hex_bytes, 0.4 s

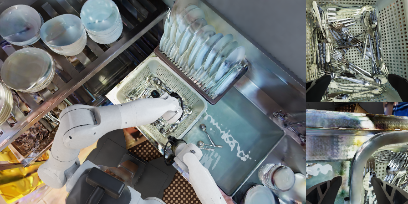R 125 1095 24, -10 96 24, -70 -24 67, 44. L 59 984 204, 2 96 28, 73 -20 65, 81. Camera 1367, 0 98 21, 100 0 0

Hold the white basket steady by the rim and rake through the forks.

80981964D7FB8027EB735800800800800800800014
